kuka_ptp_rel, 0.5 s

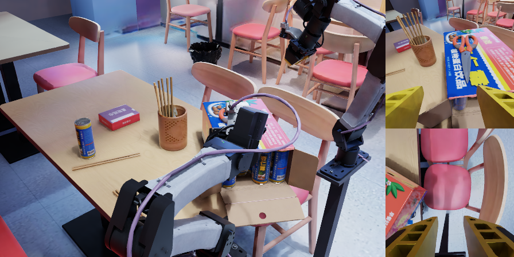R joints -12 74 86 -77 -4 -10, 274 -356 263, 44 -2 -90, -2 -100 1, 30. L joints -80 34 28 -19 -40 -13, 145 100 213, 76 -57 -32, -62 -78 -6, 63. Camera -406 728 729, 64 -58 -51, -67 -74 0

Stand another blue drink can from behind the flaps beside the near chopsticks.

R: GRIP(29.6)
L: PTP_REL {A1 -3.55, A2 4.58, A3 0.80, A4 0.45, A5 9.25, A6 0.25}
L: GRIP(58.4)
